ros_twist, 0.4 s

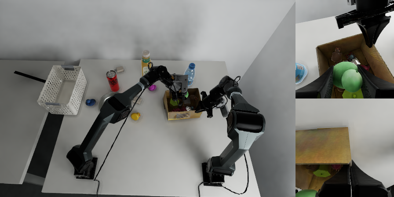R 287 -244 92, -8 42 -90, -99 -12 3, 3. L 366 -172 122, -6 -69 -72, -99 15 -6, 44. Camera -167 -8 939, 52 3 -85, 5 -100 -1

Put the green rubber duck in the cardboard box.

right_twist: {linear: {x: 0.000, y: -0.002, z: 0.001}, angular: {x: 0.00, y: 0.00, z: 0.00}}
right_gripper: {position: 0.000}
left_twist: {linear: {x: -0.044, y: -0.068, z: -0.036}, angular: {x: -0.11, y: -0.12, z: -0.26}}
left_gripper: {position: 0.000}
